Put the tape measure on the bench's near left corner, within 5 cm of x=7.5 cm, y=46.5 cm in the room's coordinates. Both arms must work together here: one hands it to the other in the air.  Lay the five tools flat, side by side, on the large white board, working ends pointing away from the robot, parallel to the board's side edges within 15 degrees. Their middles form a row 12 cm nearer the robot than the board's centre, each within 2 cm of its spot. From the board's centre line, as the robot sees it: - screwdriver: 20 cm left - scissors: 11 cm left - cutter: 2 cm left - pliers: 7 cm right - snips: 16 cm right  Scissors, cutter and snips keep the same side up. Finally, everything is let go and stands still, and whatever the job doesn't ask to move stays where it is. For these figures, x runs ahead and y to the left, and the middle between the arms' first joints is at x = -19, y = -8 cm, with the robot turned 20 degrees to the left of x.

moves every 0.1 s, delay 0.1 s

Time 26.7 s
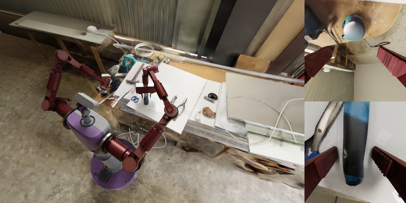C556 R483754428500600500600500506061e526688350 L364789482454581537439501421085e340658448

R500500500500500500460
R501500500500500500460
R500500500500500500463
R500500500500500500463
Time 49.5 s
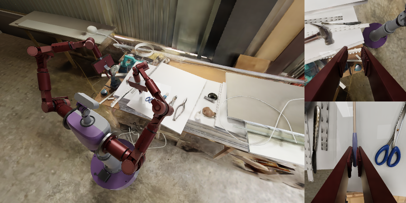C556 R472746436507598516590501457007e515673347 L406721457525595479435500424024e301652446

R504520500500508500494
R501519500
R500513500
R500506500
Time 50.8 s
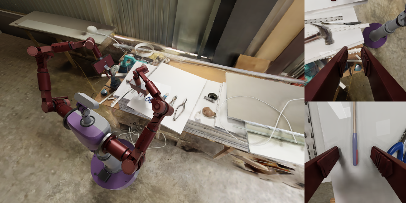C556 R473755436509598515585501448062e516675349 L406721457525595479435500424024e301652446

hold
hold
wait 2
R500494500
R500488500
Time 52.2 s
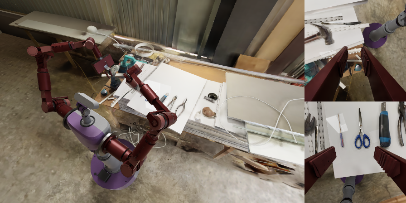C556 R477726416527591532578499437069e514656323 L406721457525595479435500424024e301652446

R507473472508504494500e491483458
R505483482505502495500e491489472
R502490492503501498500
R500497498
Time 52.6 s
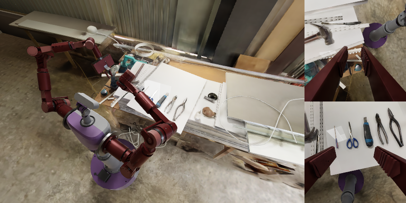C556 R480716405537584540574499433069e511650307 L406721457525595479435500424024e301652446

hold
hold
hold
hold
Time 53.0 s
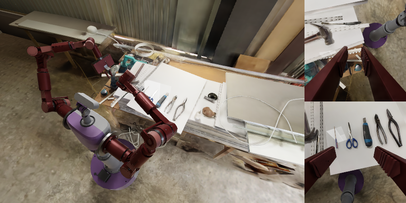C556 R480715405537584540574499433069e511650306 L406721457525595479435500424024e301652446

hold
hold
hold
hold
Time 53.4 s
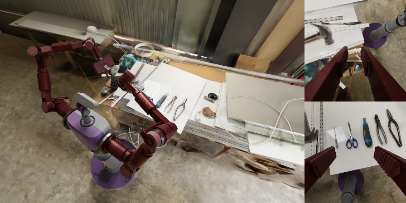C556 R480715405537584540574499433069e511650306 L406721457525595479435500424024e301652446

hold
hold
hold
hold
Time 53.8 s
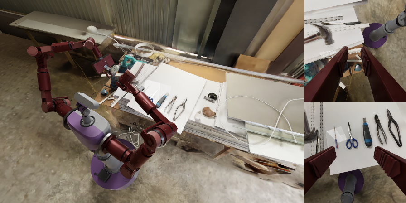C556 R480715405537584540574499433069e511650306 L406721457525595479435500424024e301652446

done
